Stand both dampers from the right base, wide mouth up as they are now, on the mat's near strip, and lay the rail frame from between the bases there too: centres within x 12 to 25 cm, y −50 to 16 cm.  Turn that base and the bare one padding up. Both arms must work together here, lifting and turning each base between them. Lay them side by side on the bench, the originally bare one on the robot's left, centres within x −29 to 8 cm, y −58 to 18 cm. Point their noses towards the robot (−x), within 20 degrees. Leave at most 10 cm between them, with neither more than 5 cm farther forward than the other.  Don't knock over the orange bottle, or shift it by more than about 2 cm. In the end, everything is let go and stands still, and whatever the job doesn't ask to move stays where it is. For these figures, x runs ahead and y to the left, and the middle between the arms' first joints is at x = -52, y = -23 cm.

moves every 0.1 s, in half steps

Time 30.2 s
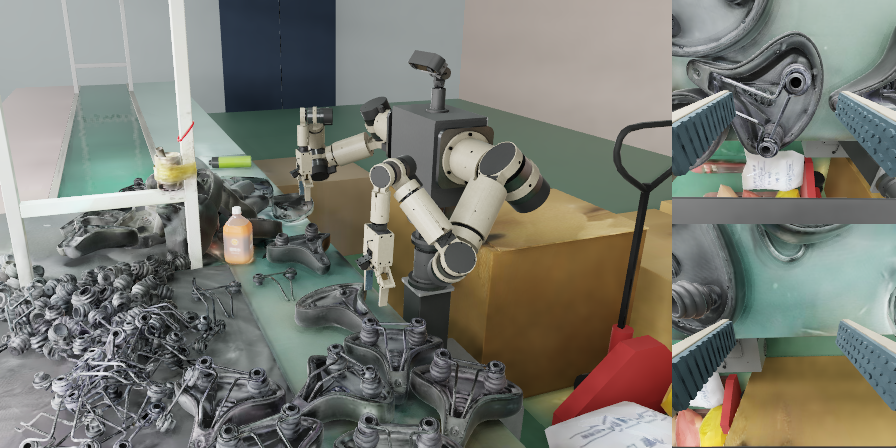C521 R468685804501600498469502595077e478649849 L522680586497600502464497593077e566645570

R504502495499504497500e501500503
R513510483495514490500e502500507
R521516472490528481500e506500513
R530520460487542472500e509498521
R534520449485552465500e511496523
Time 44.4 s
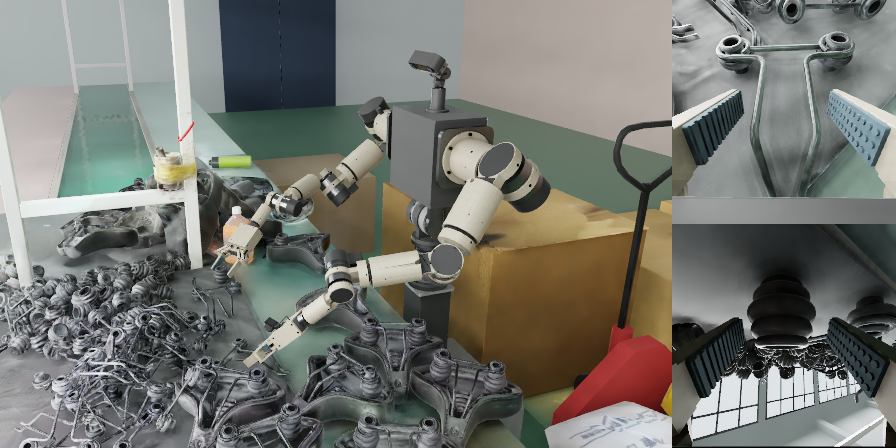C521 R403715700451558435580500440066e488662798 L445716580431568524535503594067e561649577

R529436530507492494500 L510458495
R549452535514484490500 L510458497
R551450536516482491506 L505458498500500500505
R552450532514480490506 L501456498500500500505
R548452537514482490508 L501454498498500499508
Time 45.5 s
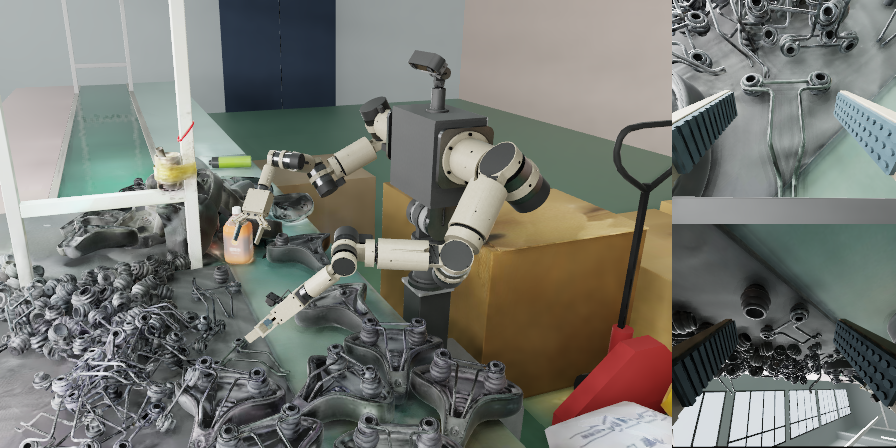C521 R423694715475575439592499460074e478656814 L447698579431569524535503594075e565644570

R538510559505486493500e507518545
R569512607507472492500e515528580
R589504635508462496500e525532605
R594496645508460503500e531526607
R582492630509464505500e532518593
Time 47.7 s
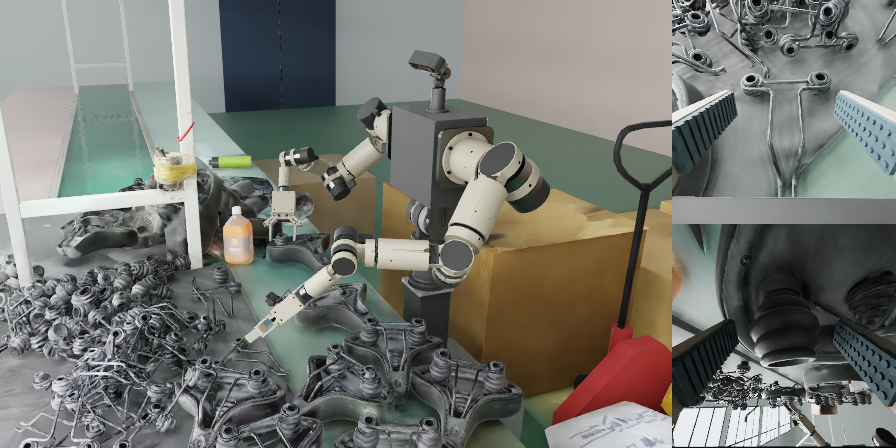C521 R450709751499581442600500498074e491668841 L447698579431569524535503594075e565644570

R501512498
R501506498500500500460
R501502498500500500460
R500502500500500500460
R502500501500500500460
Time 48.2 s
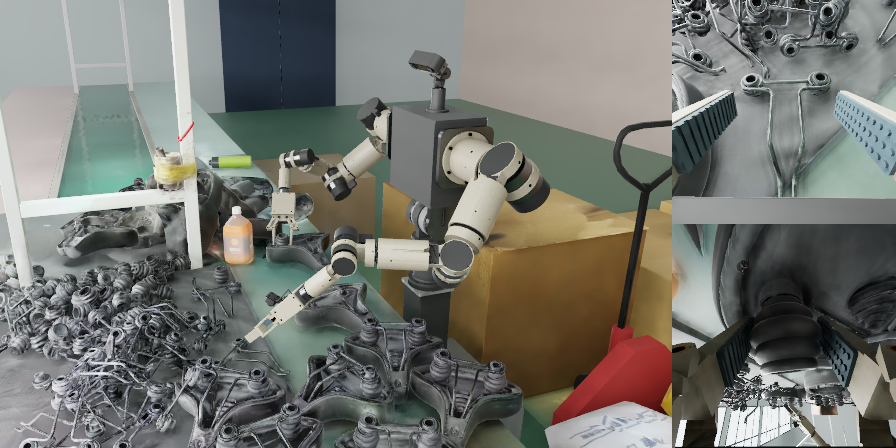C521 R450710751499581442600500498050e491669840 L447698579431569524535503594075e565644570

R502500501500500500460
R500502500500500500460
R500456500
R500410500
R499418468507504511490
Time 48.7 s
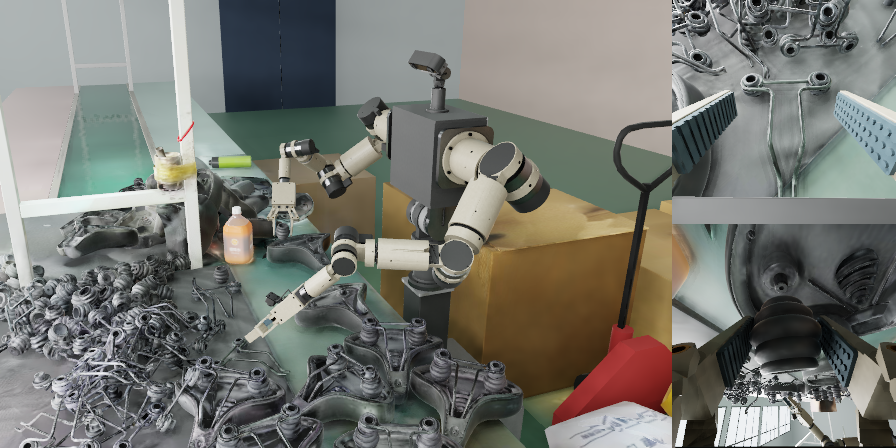C521 R450699750497582443600501497050e487665837 L447698579431569524535503594075e565644570

R502442437516508519490
R510448427518506520490
R508446426518506521490
R508448426518506521490
R509446424518506520490
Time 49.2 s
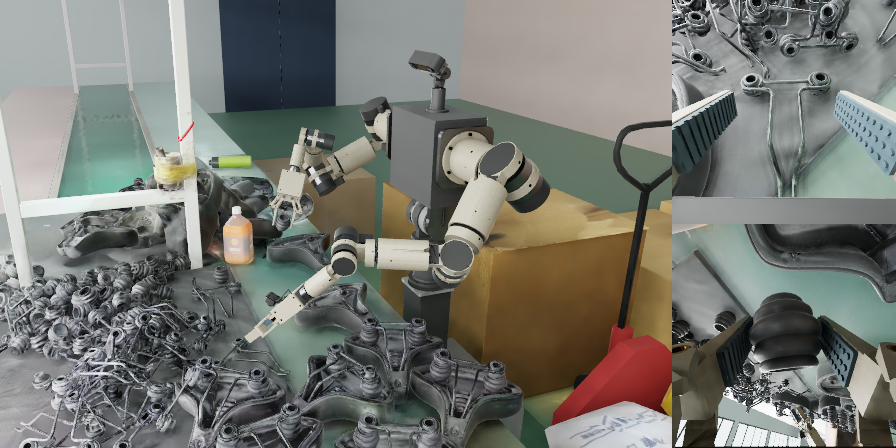C521 R452686733479588458598520491050e477655815 L447698579431569524535503594075e565644570

R507470458509504510490e499478427
R503492491e510508478
hold
hold
hold
R494500493498504499490e501500498
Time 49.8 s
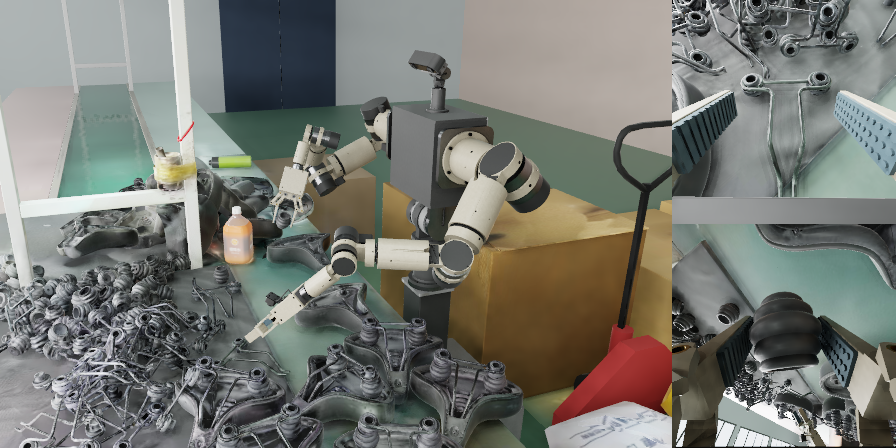C521 R452682728474589462597524490050e477653806 L447698579431569524535503594075e565644570

R476504483492516497490e504504495
R453510470485530494490e507508492
R431516462477542492490e511512487
R412522461474552490490e514514484
R399530467474558490490e516512480
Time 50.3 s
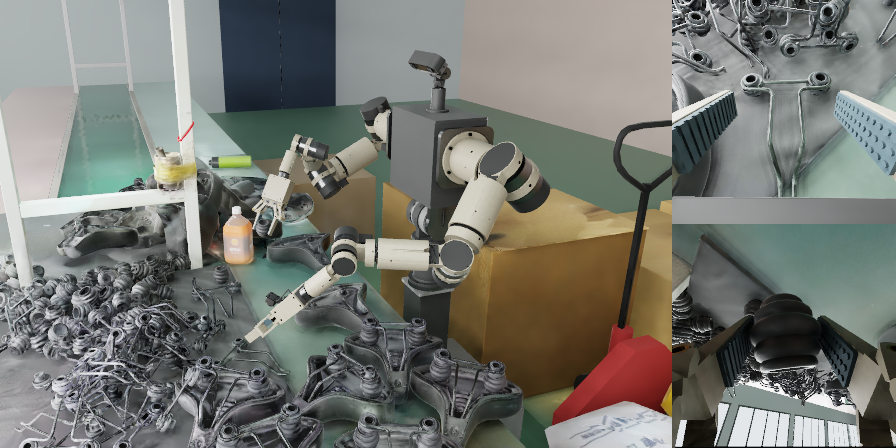C521 R433686718463583457586512450050e480656803 L447698579431569524535503594075e565644570

R391538477473560492490e516514478
R391546490474560497490e518516479
R395550502477556500490e521516478
R407554510480548501490e521514478
R422554514482540502490e518512481
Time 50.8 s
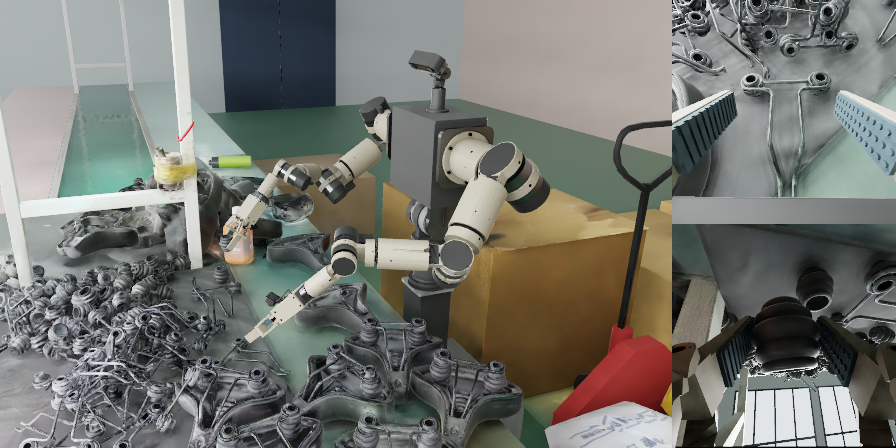C521 R404699717442573463548494412050e485659797 L447698579431569524535503594075e565644570

R438550518486532503490e516510485
R455544518490524503490e514508486
R472534513493516502490e510506489
R485518507496510500490e507504494
R495506502e503500497
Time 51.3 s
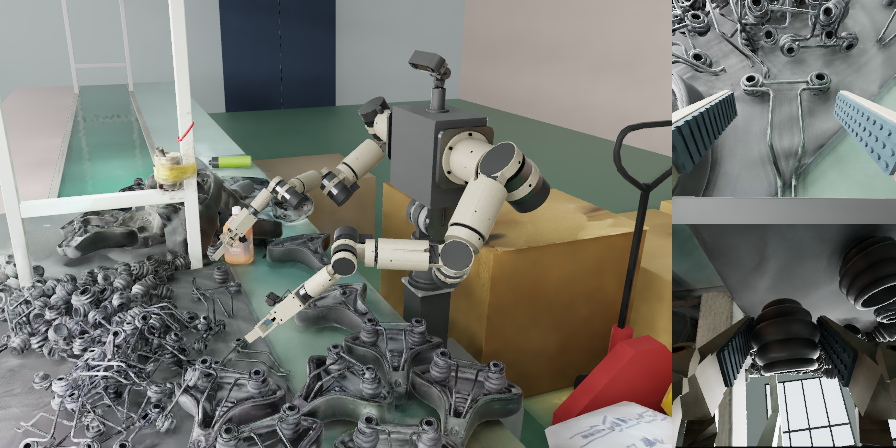C521 R395707721435569469532488406050e488661794 L447698579431569524535503594075e566644570

hold
hold
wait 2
L522480521495488496500
L523476524495486496500
L535472532495484496500
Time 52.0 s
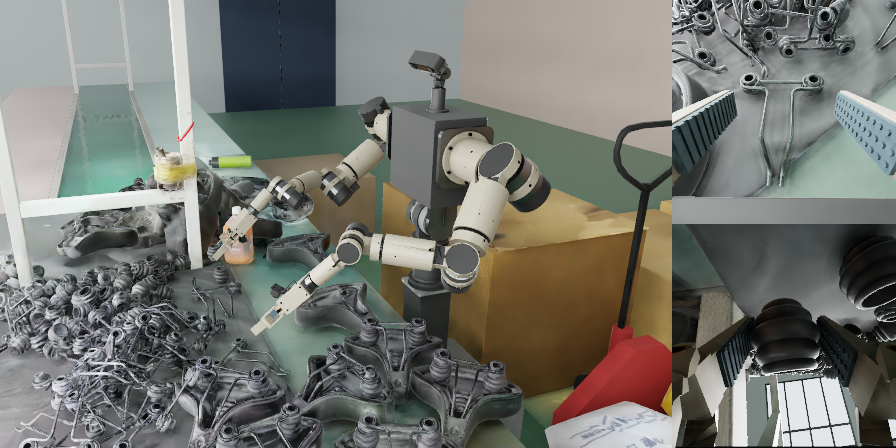C521 R395707721435569469532488406050e488661794 L450695582431570518529504595075e569646568

L551452547494474493500
L553450554491474495500
L550448555494472493500
L551446557494472493500
L551442557491472495500
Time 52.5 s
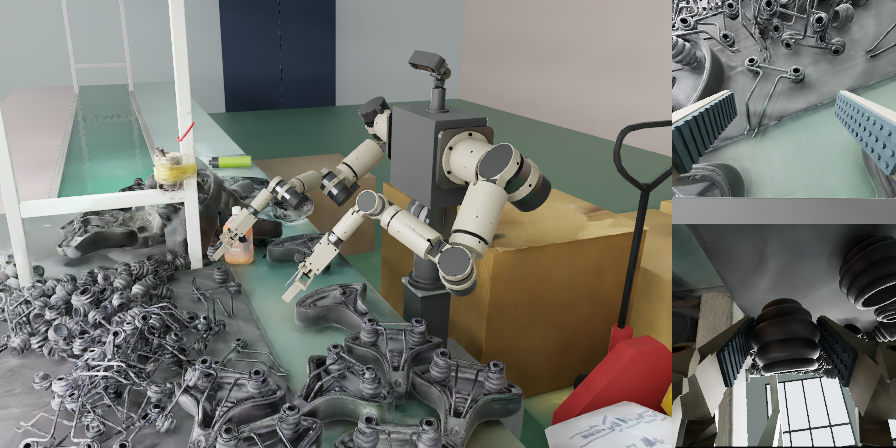C521 R395707721435569469532488406050e488661794 L465681595435576493502510599075e566649571

L549444558491474495500
L525468535520456503500e458528568
L500490511548440514500e487556565
L500504506555436514500
L500502504552436515500
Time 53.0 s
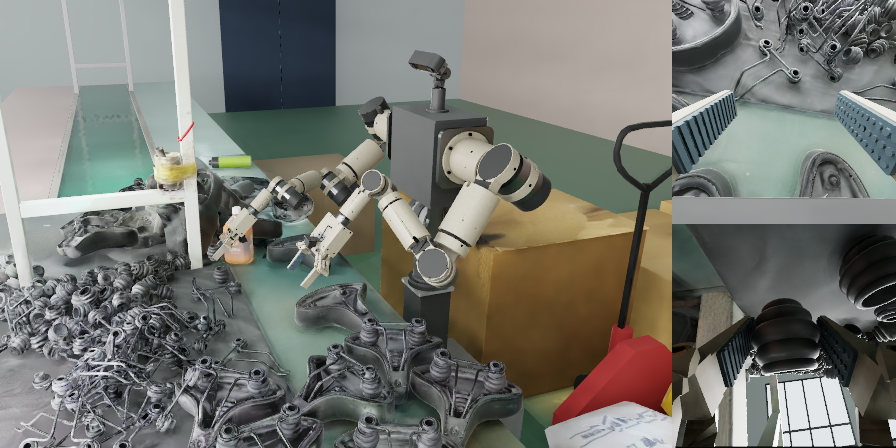C521 R395707721435569469532488406050e488661794 L471674602438577483455484588075e557656588

L501502503552438515500
L501502503553436513500
L499502504553436513500
L498500506554436516500
L501502503529466508500
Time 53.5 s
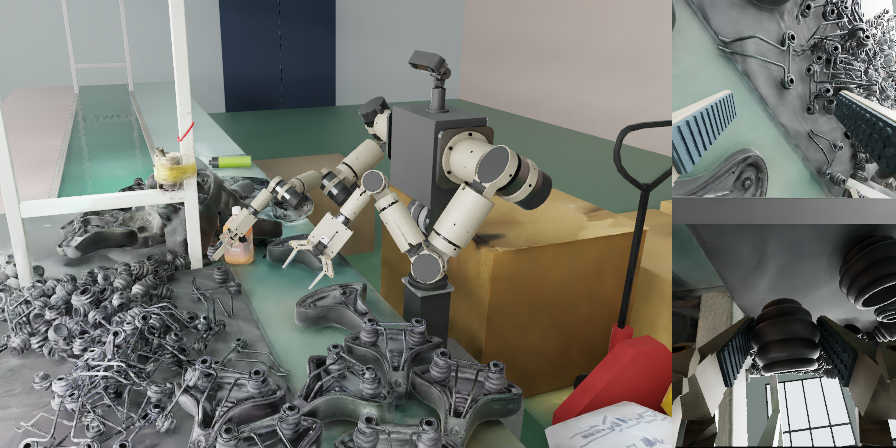C521 R395707721435569469532488406050e488661794 L471674602438577483422442524075e556664604

L500502504
hold
hold
L504506501503498499500e499500502
L512518507510492495500e501502503
L524534515519486490500e503504503
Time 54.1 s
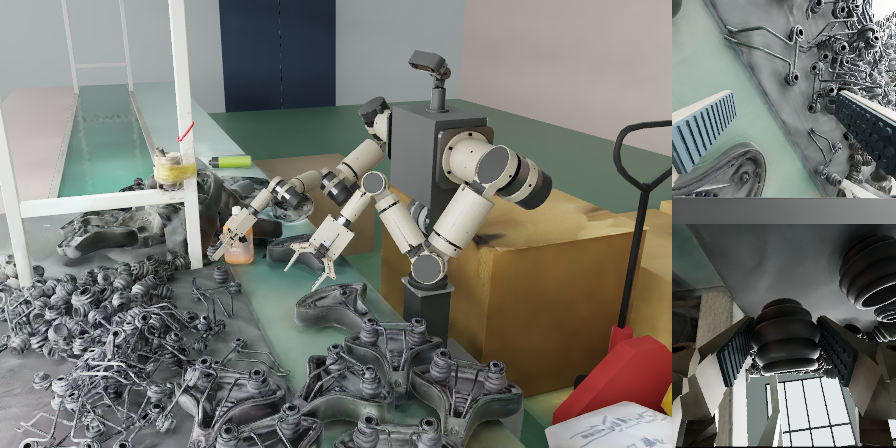C521 R395707721435569469532488406050e488661794 L472676603440578484420442518075e556665605

L535548521527480484500e506506502
L546556525533474480500e509510503
L555560529535470479500e511512504
L562562535537468475500e513514505
L570558536534466472500e512512507
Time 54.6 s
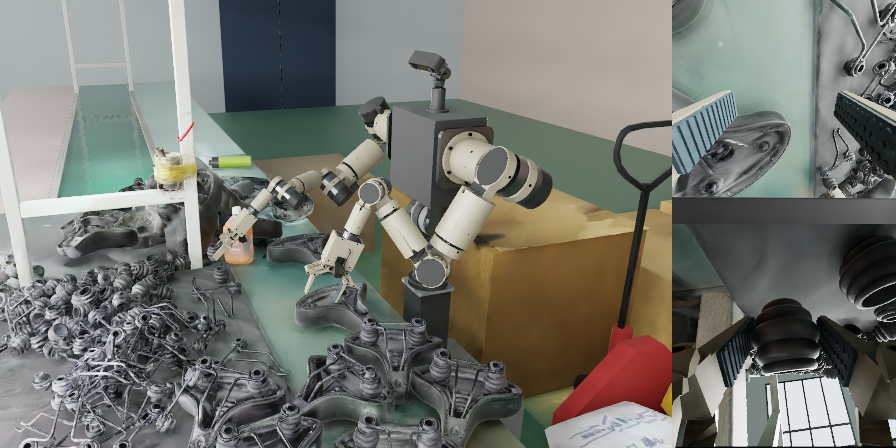C521 R395707721435569469532488406050e488661794 L488693612462593500410464475075e559668606

L572552537530466471500e513512505
L570546536528466470500e513512505
L565538531526468471500e512512507
L558528528520472475500e511510504
L549522522514478480500e509508503
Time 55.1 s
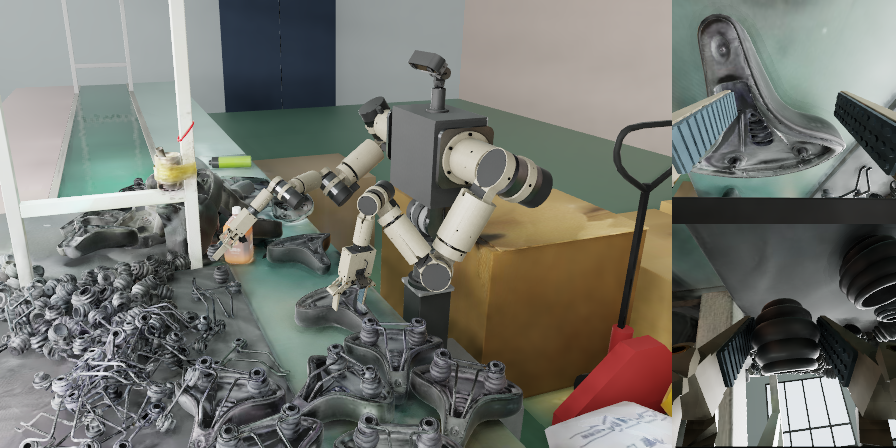C521 R395707721435569469532488406050e488661794 L505703620484598514417495445075e562671608

L537516516510484484500e508506503
L522508510506490489500e504502501
L508502503e500500500
hold
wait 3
R500506500 L509508505502502501500
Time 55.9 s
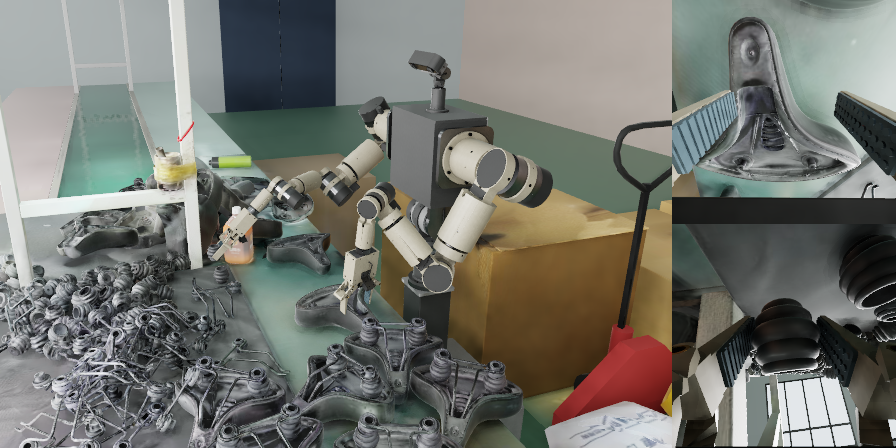C521 R394708721435569469532488406050e488661794 L511706623491598519421504439075e563672608

R500512500 L516514510504502500500
R500516500 L519516513505502498500
R500512500 L514512509e507512528
R502512501 L513514505e508514531
R502516501 L514520507503500499500
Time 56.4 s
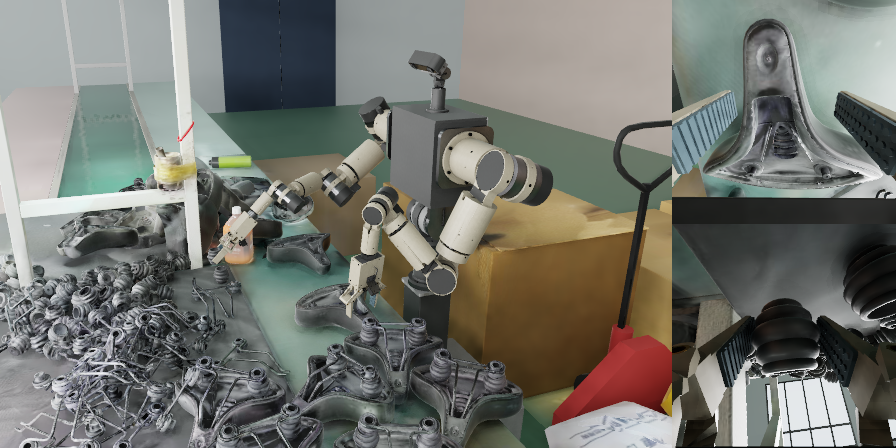C521 R394711721435569469532488406050e489662794 L515709625492597521421506440075e567676612

R500516500 L513518505
R500518500 L511518504496496499500
R502520501 L510524502494492500500e515516529
R502512501 L508516503e509510529
R500514500 L507512505496496499500
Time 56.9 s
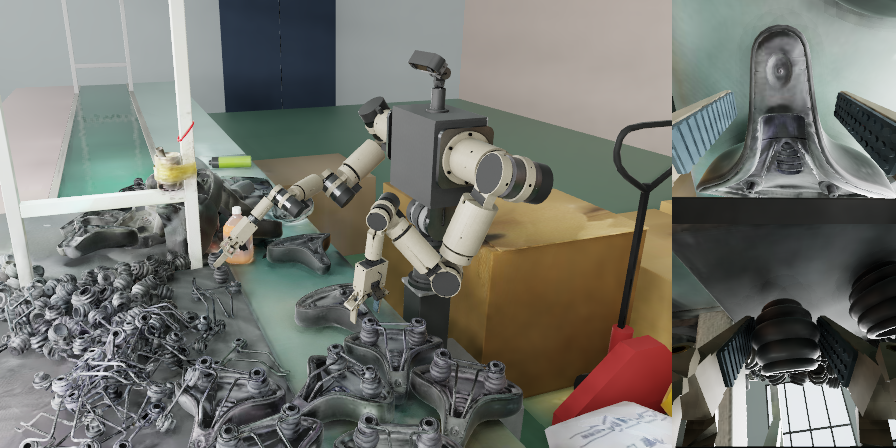C521 R394715721435569469532488406050e490663793 L518715626492598518423505436075e571679617

R501520498 L506518500492494499500
R502516501 L504518500491490501500
R500508500 L505514498489488502500e514512537
R500506500 L504512500494494500500e507508539
R500506500 L502510505
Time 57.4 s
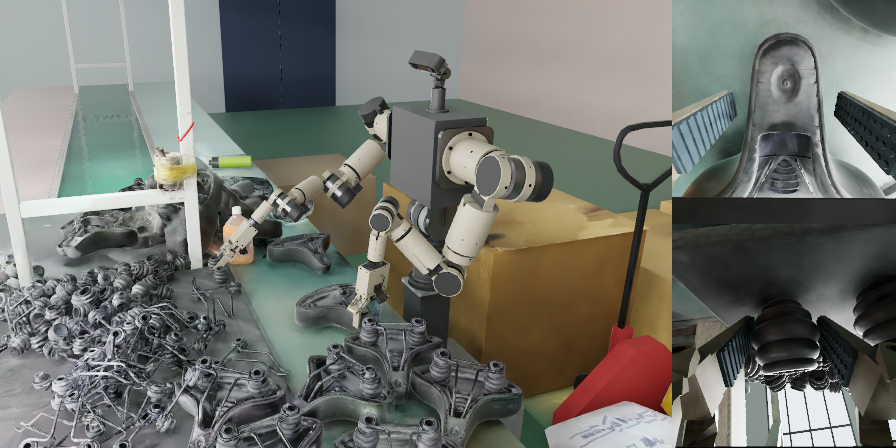C521 R394718721435569469532488406050e491663793 L519718625491599510428500430076e574681623

R500504500500500500517 L500506500500500500460
R500502500500500500517 L500502500500502500460
R500500500500500500515 L500500500500502500460
L500500500500500500460
L500500500500500500460
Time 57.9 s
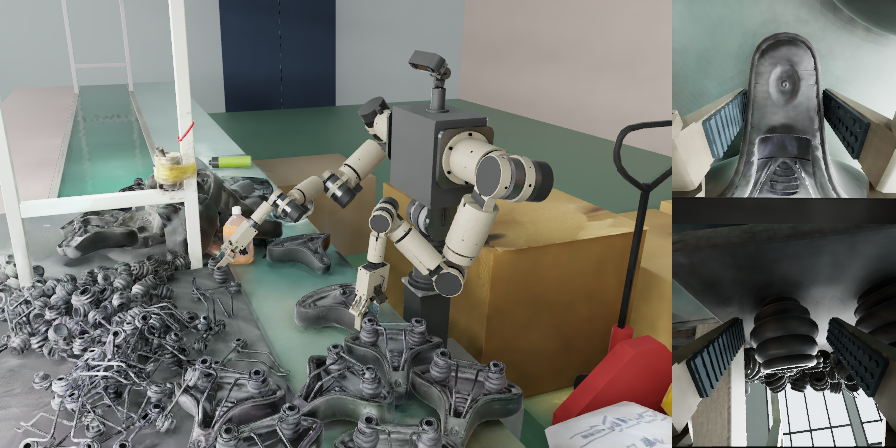C521 R394719721435569469532488406066e491663793 L519719625491599510428500430058e574682623

L500500500500500500460
hold
R504490501 L499498502
R506478502 L499496502501502503490
R505474504 L497496501
R505474504 Le497498514
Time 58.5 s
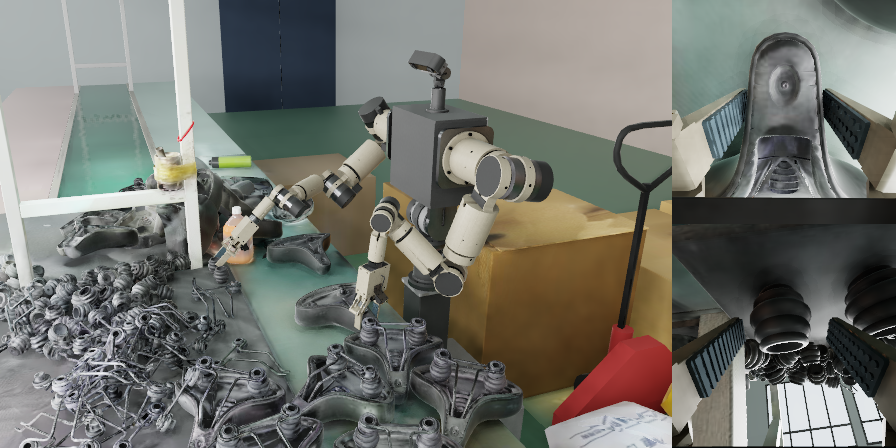C521 R396715721435569469532488406066e490663794 L518718626490599511428500431058e574682623

R503476503 L497496501502502501490e496498516
R506476500499498497500 L494498504505506504490
R511476498498496495500 L490500505506510507490
R511476498496496494500 L492500505507508505490
R511476498496496494500 L490498505507508505490
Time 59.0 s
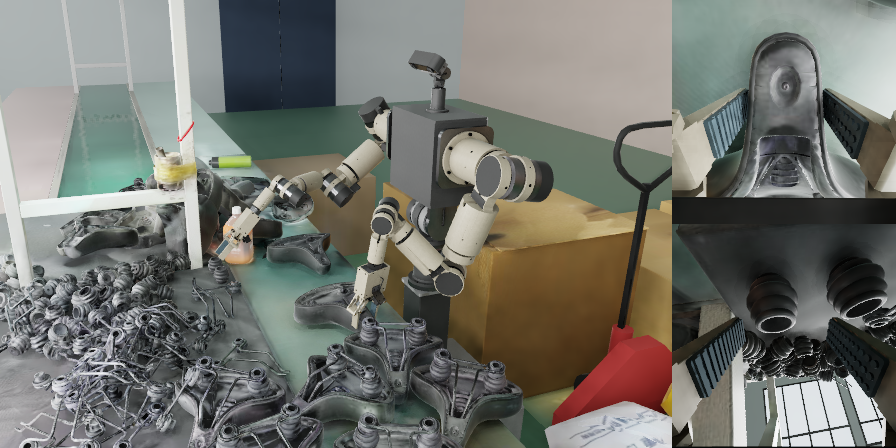C521 R399708720439571465534484407066e489663796 L516718627487598517423501436057e574682623

R510482497498496495500 L492498504505508504490
R510484497498496495506 L492500504505506504490
R515480495496494492506 L489500507508508507490
R517478494495494490500 L489500507510510508490e511504476
R515478495495494490500 L490500505510510508490e509502476
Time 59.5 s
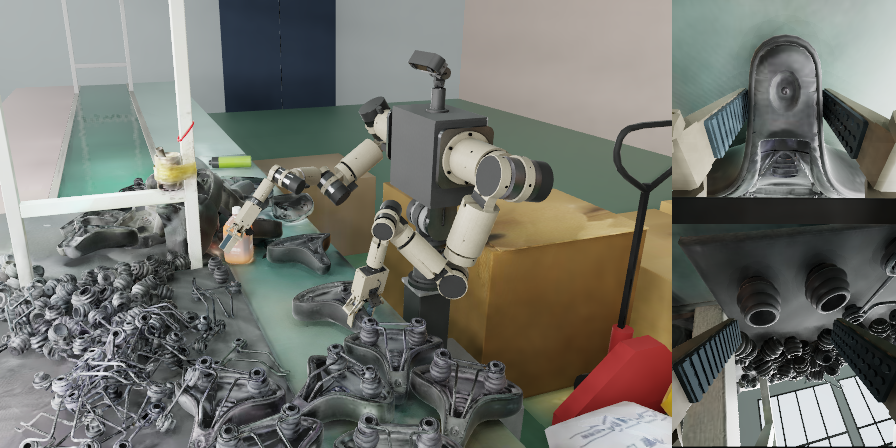C521 R403703719447575460537478410071e486661798 L513718629483595526418500443057e576682620

R510486497498496495500 L493500502507506505490
R510484497498496495500 L492500504507506505490
R514482497496494492500 L492498505509508505490
R512482496496496492500 L492498504509506505490
R510486495496496492500 L493500502509506505490
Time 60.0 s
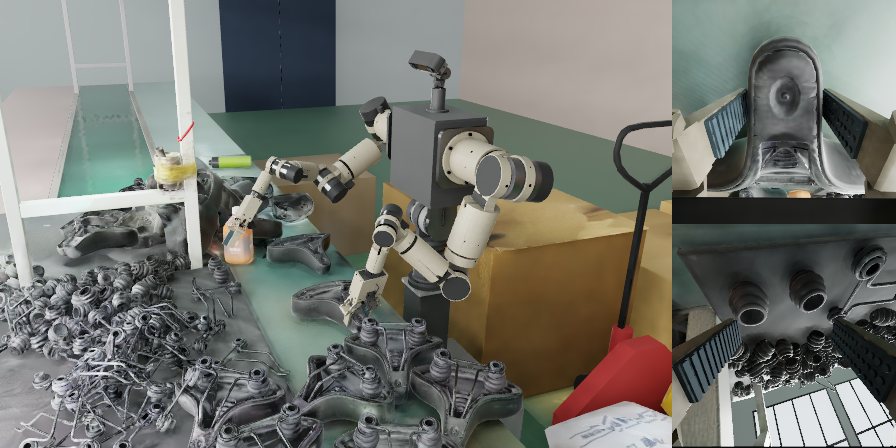C521 R406699718453577456538473412071e484659798 L511718630480592533415500448057e577682618

R510486495496496494500 L495500502507506505490
R510486497498496495500 L495500502505504504490
R503492499 L497500503
R497498501490514492500e510508489 L492500504508506503490
R499500502485528484500e514512486 L489498507514510507490
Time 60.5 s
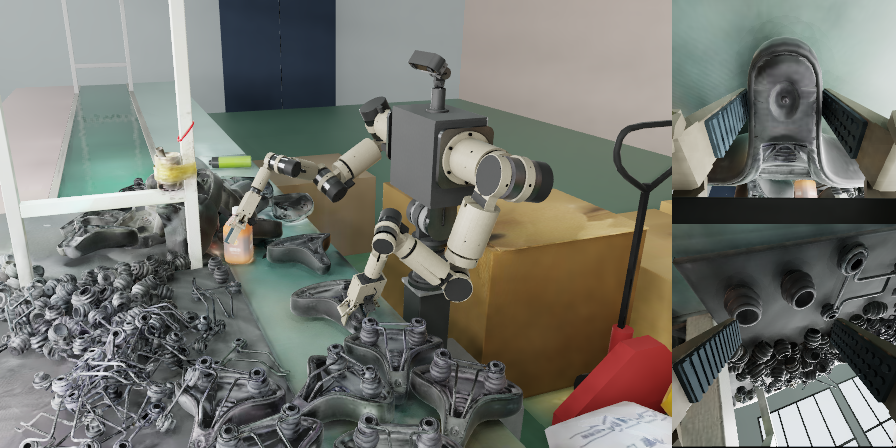C521 R408696718457577453534466413071e484659797 L510718631479589541412501452056e577682616

R503502497485528482500 L490498505512508507490e499498502
R501500498486524486500 L490500503511506506490e496498505
R500500500486522486500 L492498505511506506490
R500500500488520487500 L492500504511506504490
R500500500489518490500 L492500504509506503490
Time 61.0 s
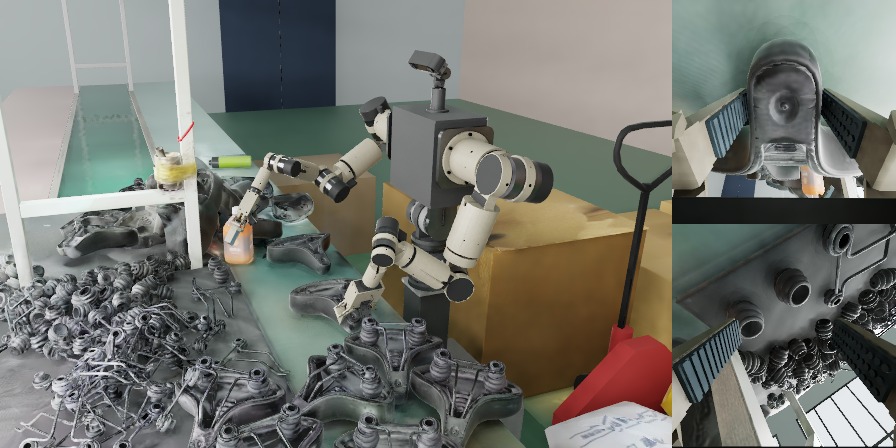C521 R408696717457577453505450414071e486660795 L507718632477581553409500459056e577681614

R500500500491518490500 L495498502508506503490
R503500499493516491500 L495498502508506503490
R501500498493512491500 L495500502507504505490
R500500500494510493500 L495500502505502504490
R500498500494510493500 L497500501504502501490
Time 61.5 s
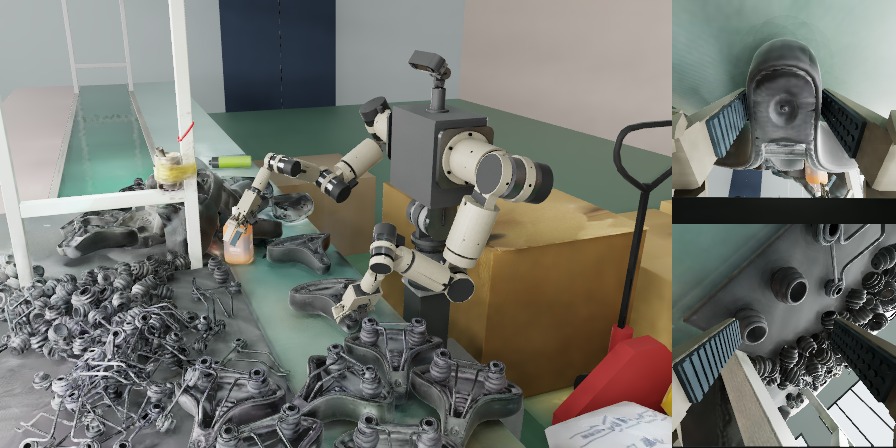C521 R408696717457577453491444417071e487660794 L506718633476578559407500463056e577681613

R500500500494510493500 L497500503506504502490
R500500500494512493500 L495500502506504502490
R501500498494512493500 L496498500506504502490
R501500498494510493500 L495498502506504502490
R502500501493510491500 L497500503506504502490
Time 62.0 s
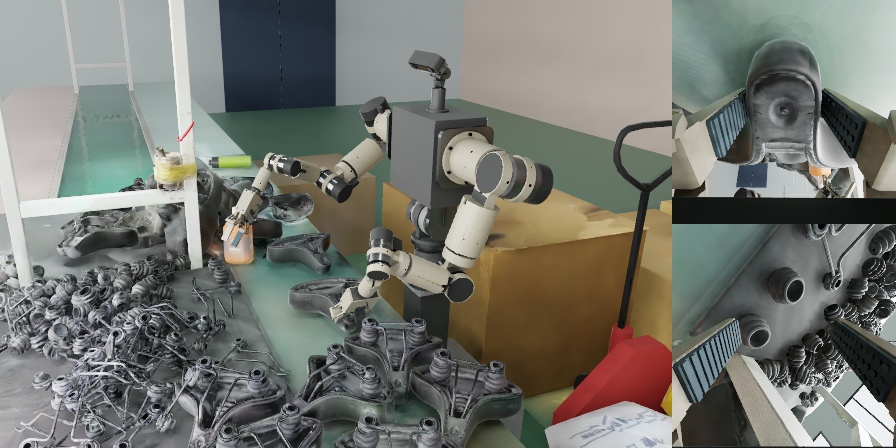C521 R408696717457577453477440423071e487661793 L505717634477573564406500466056e576680611

R500500500494512493500 L497500503506504502490
R498500499494512493500 L495500502506504502490
R500500500494512493500 L496498500506504502490
R500500500496510494500 L497498501
Re495498509
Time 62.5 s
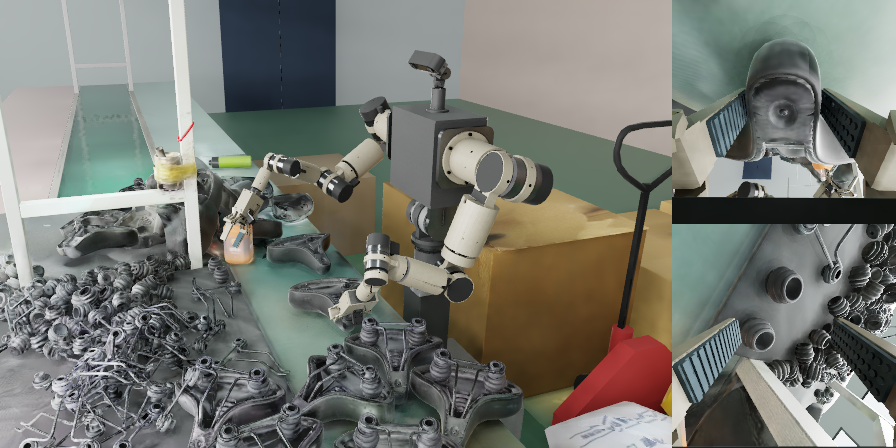C521 R408696717457577454466438429071e488661792 L504717634478570568405500469056e575679609

Re494500511
hold
hold
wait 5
R521516489495500492500e506508502
R577554458479504469500e523526500
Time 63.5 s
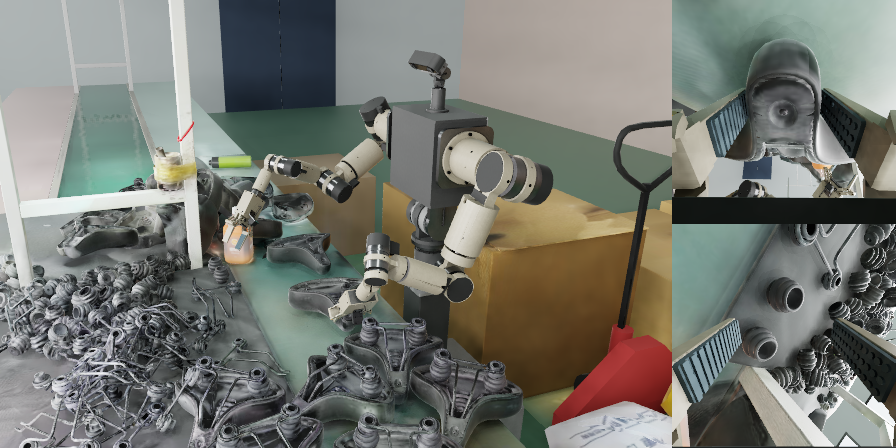C521 R410698716459578452464438431071e488661793 L504717634478570568405500469056e575679609

R646590428466510441500e546544498
R701600410460514417500e561552497
R731580406457518403500e573554497
R732546415461520398500e579552499
R702516432469518405500e575542500
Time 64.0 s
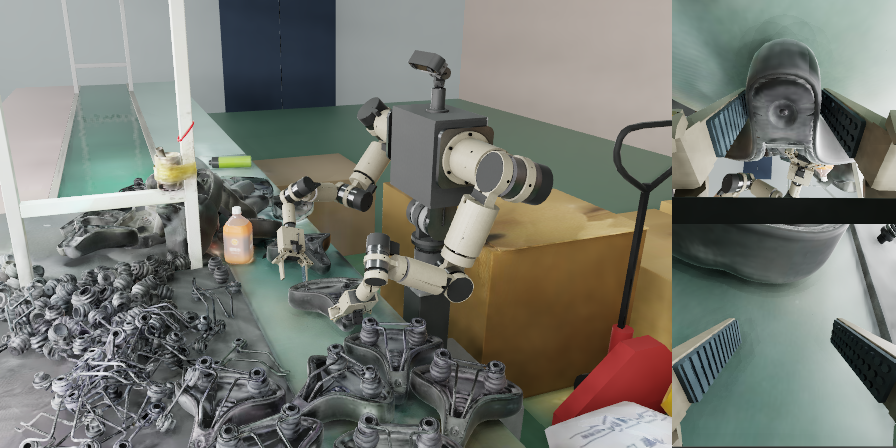C521 R470718691515562423410476463071e506675793 L504717634478570568405500469056e575679609

R652496452478514426500e561530501
R589490473489510455500e538518501
R533496491497504484500e515506501
R505500498
hold
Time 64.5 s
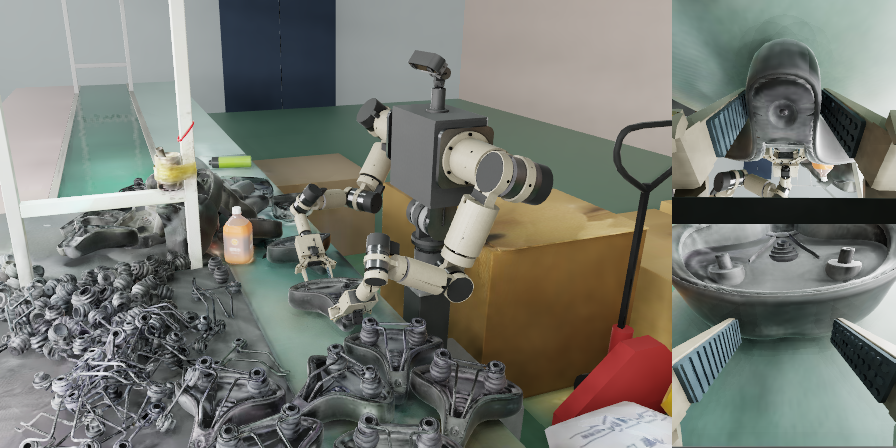C521 R486717686526550418405500469071e514679793 L504717634478570568405500469056e575679609

hold
hold
R501502498
R499502497500498500500
R499502497
R500502496
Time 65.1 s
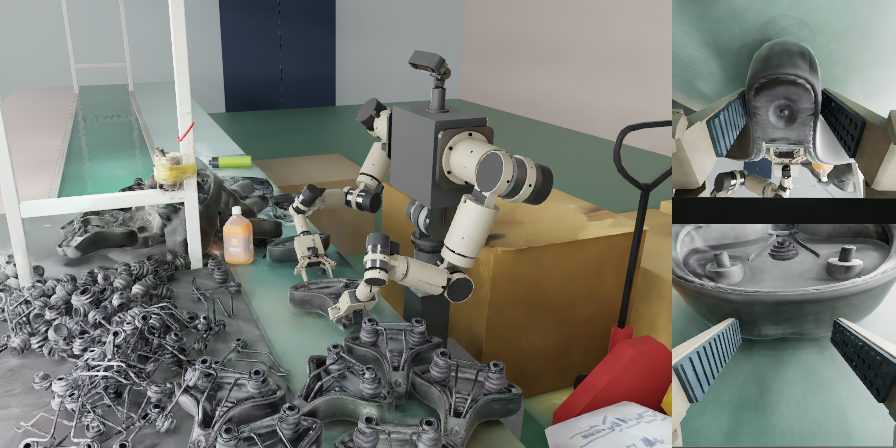C521 R486718685527550418405500469071e513678793 L504717634478570568405500469056e575679609

R500502496498498499500e479494509
R499502497e474492512
R497506501
R499502497
R500502496
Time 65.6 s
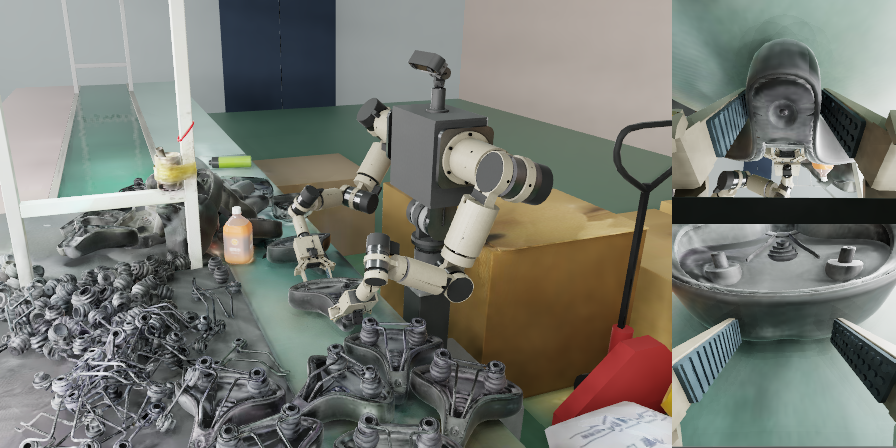C521 R486718684528550418405500468071e510678794 L504717634478570568405500469056e575679609

R501502496
R501500496e487496506
R502500494e485494507
hold
R500500500
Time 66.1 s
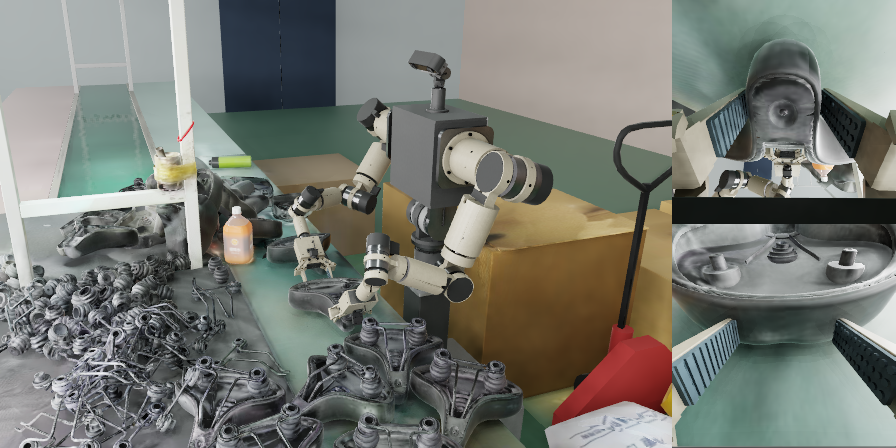C521 R486718683528550418405499468073e508677795 L504717634478570568405500469056e575679609

hold
R499500502
hold
R499502497
R501502496
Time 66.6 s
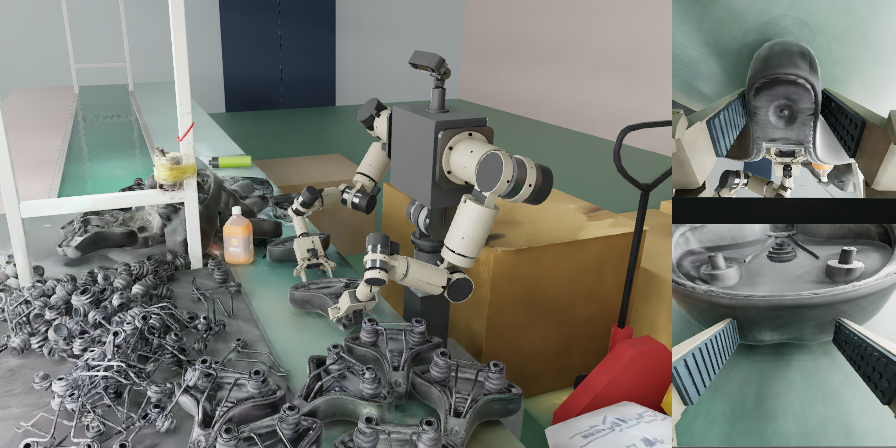C521 R486718683528550418405500468073e508677795 L504717634478570568405500469056e575679609

R501498496
R501498496
hold
Re493498506
Re493498506
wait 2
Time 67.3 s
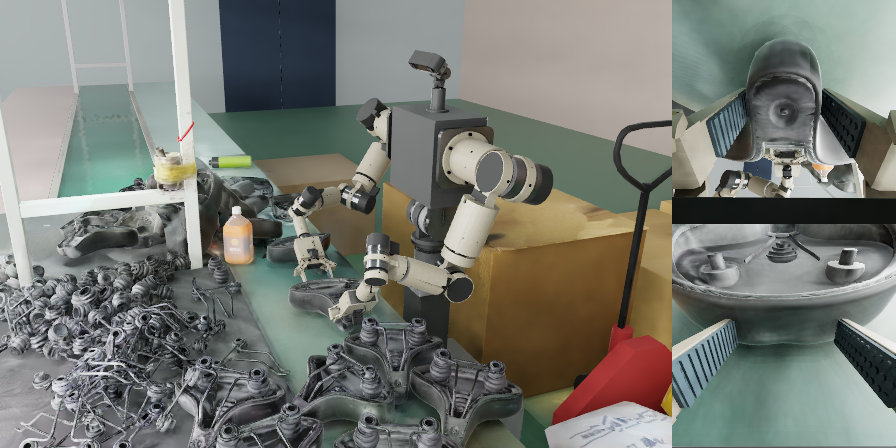C521 R486718683528550418405500468075e507677795 L504717634478570568405500469056e575679609

hold
R504490501490502509500 L499494504502502511505
R509480505481504516500 L498486506502506524500
R512478507481504516500 L501482509502506524500
R511478506482504519500 L501478509500506523500
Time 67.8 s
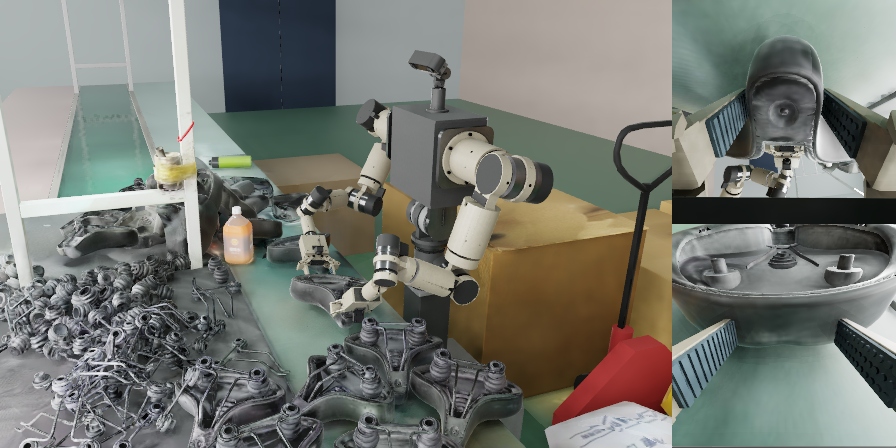C521 R488714683520542411406483471075e515682801 L503714635469566569405485473056e580682610

R512480507480504518500 L500476506499508525500
R510478508481502516500 L500476506501508526500
R510476508483502517500e524514532 L502476507501506526500
R511476506482502521500e525512531 L502476507502508524500
R510480508484500522500 L502476507502510524500
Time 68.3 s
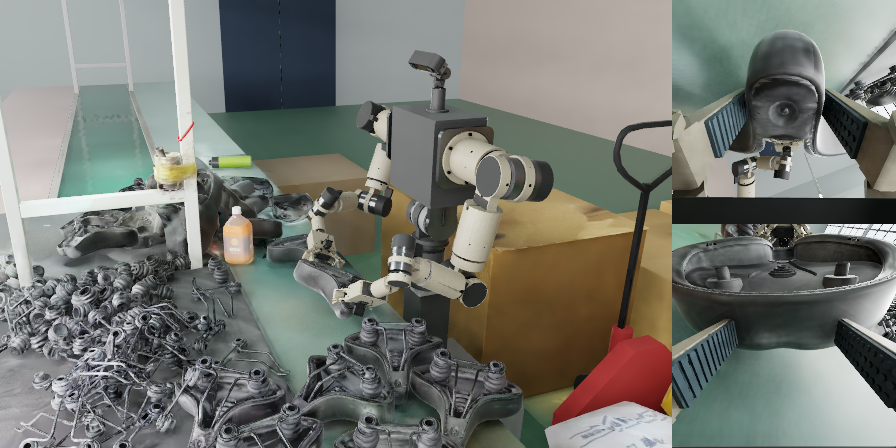C521 R490707685511528405411460478075e524686809 L503707637459556572410461480056e585684612

R508478507484500520500 L500474506499508525500
R509476505484500520500 L500476506499508525500
R509476505484500520500 L502476505501508526500
R507476505484498522500 L502476505502510524500
R507478505484496522514 L500476506502510524500
